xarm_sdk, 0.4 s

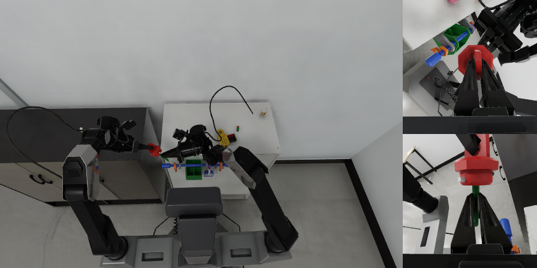R 326 130 119, -10 97 -20, 88 -1 -48, 8. L 343 182 157, 13 -85 -52, -44 -52 74, 6. Camera -81 -7 958, 52 -3 -86, -4 -100 1
right.set_servo_cartesian([325.8, 130.2, 119.5, -112.4, -58.6, 25.3])
right.set_gripper_position(66)
left.set_servo_cartesian([343.4, 182.3, 156.9, 125.0, -25.8, -8.5])
left.set_gripper_position(48)

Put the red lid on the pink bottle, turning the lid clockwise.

right.set_servo_cartesian([327.1, 130.5, 120.2, -112.3, -58.7, 25.2])
right.set_gripper_position(183)
left.set_servo_cartesian([343.0, 182.9, 156.1, 125.1, -25.7, -8.5])
left.set_gripper_position(0)
